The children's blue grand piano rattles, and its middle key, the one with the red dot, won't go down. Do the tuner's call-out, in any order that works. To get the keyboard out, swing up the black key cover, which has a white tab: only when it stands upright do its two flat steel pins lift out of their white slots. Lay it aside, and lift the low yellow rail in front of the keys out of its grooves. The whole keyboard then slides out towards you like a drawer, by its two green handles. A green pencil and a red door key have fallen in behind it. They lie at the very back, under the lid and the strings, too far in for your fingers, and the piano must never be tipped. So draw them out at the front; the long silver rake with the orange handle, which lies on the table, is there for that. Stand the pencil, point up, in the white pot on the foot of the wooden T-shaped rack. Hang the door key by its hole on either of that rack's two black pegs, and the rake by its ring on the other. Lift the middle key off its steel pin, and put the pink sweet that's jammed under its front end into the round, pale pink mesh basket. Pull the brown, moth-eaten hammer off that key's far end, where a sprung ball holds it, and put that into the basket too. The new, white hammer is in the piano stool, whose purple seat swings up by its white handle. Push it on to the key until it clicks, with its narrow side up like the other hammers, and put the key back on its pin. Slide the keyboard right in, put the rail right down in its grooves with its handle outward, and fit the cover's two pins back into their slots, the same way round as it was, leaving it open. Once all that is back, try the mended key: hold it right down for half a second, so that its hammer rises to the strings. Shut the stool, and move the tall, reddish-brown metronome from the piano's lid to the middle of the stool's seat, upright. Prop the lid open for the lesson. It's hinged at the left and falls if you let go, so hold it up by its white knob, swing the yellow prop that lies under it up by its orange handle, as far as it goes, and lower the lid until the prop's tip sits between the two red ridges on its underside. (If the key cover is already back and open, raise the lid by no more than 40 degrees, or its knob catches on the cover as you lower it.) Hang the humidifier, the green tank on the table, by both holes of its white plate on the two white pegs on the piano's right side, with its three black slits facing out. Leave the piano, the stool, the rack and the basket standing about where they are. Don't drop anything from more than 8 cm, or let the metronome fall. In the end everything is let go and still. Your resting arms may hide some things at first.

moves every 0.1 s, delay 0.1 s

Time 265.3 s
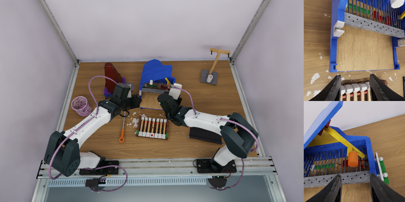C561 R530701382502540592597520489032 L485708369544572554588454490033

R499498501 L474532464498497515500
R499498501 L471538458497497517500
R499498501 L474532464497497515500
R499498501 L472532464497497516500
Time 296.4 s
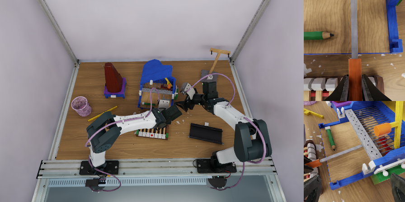C561 R539708375423553537544502590080 L519726359506581559599501487014

L502500501
hold
hold
hold
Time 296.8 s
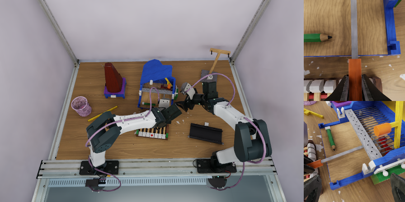C561 R539708375423553537544502590080 L519726359508581559599500487014

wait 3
L500500503
L501500507
L501499511
L501499513
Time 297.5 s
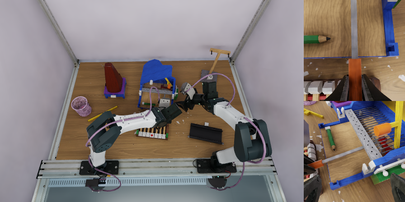C561 R539708375423553537544502590080 L520725360508581559599500486014

L501500513
L501500512
L502500512
L503500513
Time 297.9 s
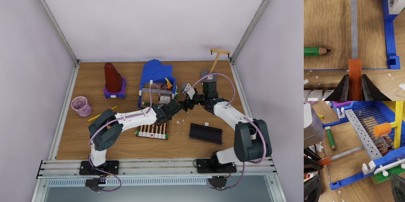C561 R539708375423553537544502590080 L520725364508581559599500487014

L504500514
L503500514
L503501513
L502501512
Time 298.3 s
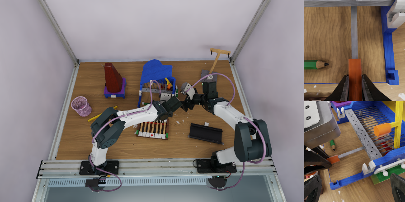C561 R539708375423553537544502590080 L521725369508580559599499487014

L502501508
L501502507
L500503506
L499503505
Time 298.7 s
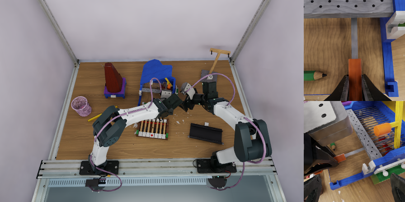C561 R539708375423553537544502590080 L522725372508580559599499487014

L499502503
L499505501498499501490
L500507500497499501490
L499511499495499501490
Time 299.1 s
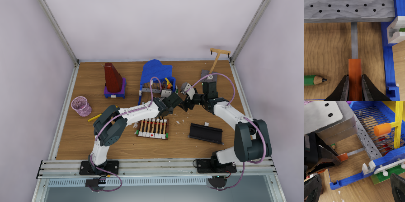C561 R539708375423553537544502590080 L523725374508580559599499487014

L497511498495499502490
L495509497496499502490
L495506497497499502490
L495504496497499502490
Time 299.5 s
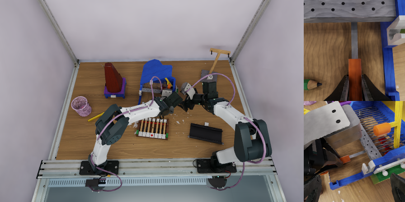C561 R540708375423553537545502590080 L523727374509581557599499487014

L495504496497499502490
L495504496497499502490
L496504497
L496503498
